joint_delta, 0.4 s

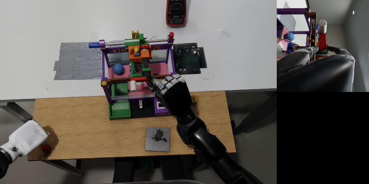R joints -33 -19 33 8 -60 -3 -49, 472 -23 222, 67 74 0, 0 0 100, 17, tips -6 91 168, -6 134 176, -16 97 119, -34 98 119, -51 98 109. L joints -33 80 -57 -22 49 1 -11, 351 341 30, 22 21 -95, 69 -72 0, 18, tips -14 97 169, -14 142 176, 1 103 122, 22 107 121, 38 110 118. Camera 149 -7 872, 40 1 -92, -3 -100 -3

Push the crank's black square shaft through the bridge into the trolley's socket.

R492502499518502489489483t500500500m500500500r500500500 L500500500500500500500505t500501500i500500500m500500500
